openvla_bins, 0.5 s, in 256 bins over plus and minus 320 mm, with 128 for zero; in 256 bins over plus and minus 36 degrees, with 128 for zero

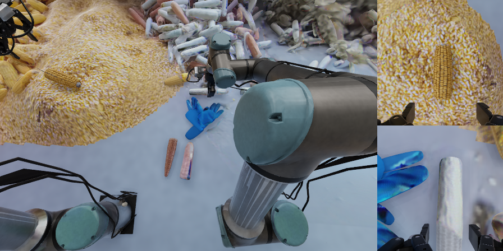R 112 -189 858, -2 38 93, -1 -93 38, 60. L -590 -279 573, -8 36 93, -33 87 -37, 88. Camera 753, 1 -38 -93

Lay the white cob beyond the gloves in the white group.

128 128 129 128 128 128 58 128 128 128 128 128 128 254
